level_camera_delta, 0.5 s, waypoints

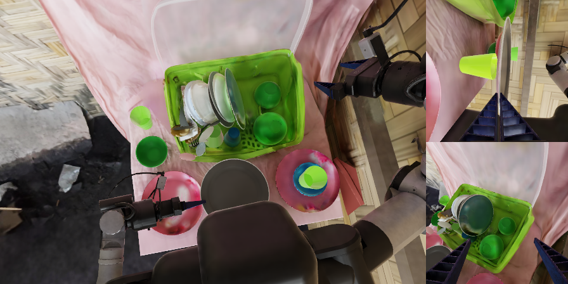R 310 669 356, -54 66 53, 78 16 60, 103. L -33 937 36, 94 23 26, 22 -97 6, 5. Camera 1076, 0 97 25, 100 0 0

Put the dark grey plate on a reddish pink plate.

R497613395451546495500 L400492462499477502495
